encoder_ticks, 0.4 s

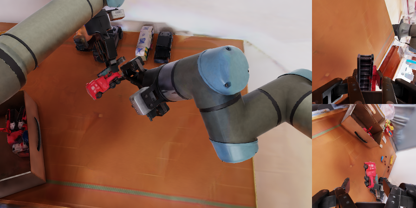R joints 120 -96 119 -156 -68 83, 366 94 311, 35 64 -69, 54 46 70, 70. L joints 68 -58 68 -65 -120 -137, 516 172 212, -65 -29 -70, -55 -47 70, 41. Camera -7 -16 856, 52 7 -85, 4 -100 -5
3410,956,3405,278,1273,2988,70,2820,1387,2820,1307,679,486,41

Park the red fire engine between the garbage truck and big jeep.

3405,938,3413,289,1276,2984,70,2820,1387,2819,1301,685,507,1
